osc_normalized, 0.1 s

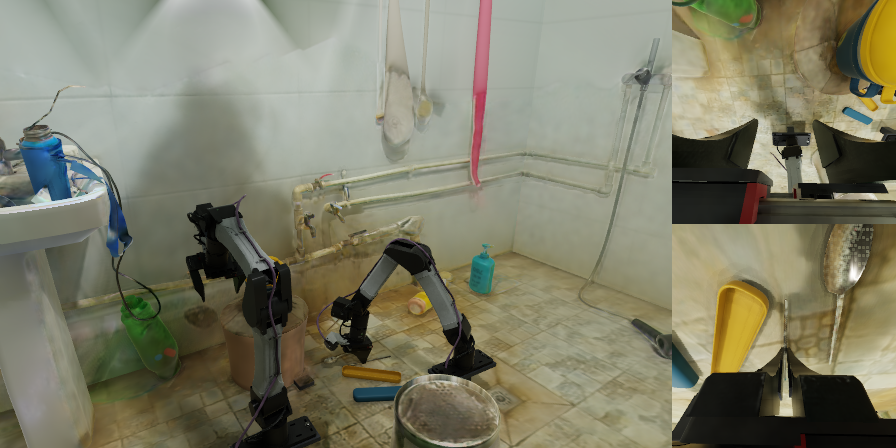R 284 -120 10, 4 13 -99, 99 -15 2, 4. L 274 353 402, 46 -1 -89, 0 -100 1, 87. Camera -817 584 958, 83 -45 -32, -48 -88 0

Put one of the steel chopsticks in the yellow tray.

[0.001, 0.001, 0.065, 0.002, -0.006, -0.001, 1.00, 0.000, 0.000, 0.000, 0.000, 0.000, 0.000, -1.00]
